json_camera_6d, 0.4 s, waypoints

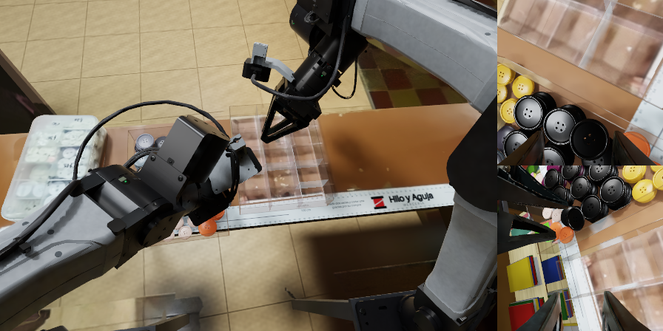R 35 -59 487, -58 67 46, 11 -50 86, 29. L -62 27 508, 20 -7 98, 53 85 -5, 45. Camera 558, 5 -42 -91
{"right": {"position": [0.035, -0.059, 0.487], "rotation": [-0.804, -0.553, -0.220, 0.109, -0.501, 0.859], "gripper": 0.029}, "left": {"position": [-0.062, 0.027, 0.508], "rotation": [0.824, -0.527, -0.208, 0.529, 0.847, -0.050], "gripper": 0.045}}

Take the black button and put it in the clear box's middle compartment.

{"right": {"position": [0.035, -0.059, 0.487], "rotation": [-0.803, -0.553, -0.220, 0.109, -0.500, 0.859], "gripper": 0.028}, "left": {"position": [-0.072, 0.040, 0.535], "rotation": [0.851, -0.514, -0.112, 0.512, 0.858, -0.046], "gripper": 0.046}}
